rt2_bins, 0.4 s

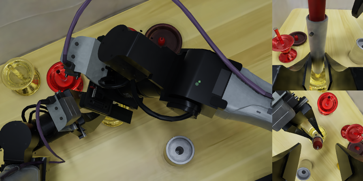R 301 1 232, 40 55 -74, 81 -58 1, 69. L 303 5 128, 9 -99 6, -100 -9 2, 24. Camera 117 23 958, 22 -9 -97, -38 -92 0

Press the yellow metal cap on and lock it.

0 117 109 144 127 129 123 52 128 128 128 128 128 128 217
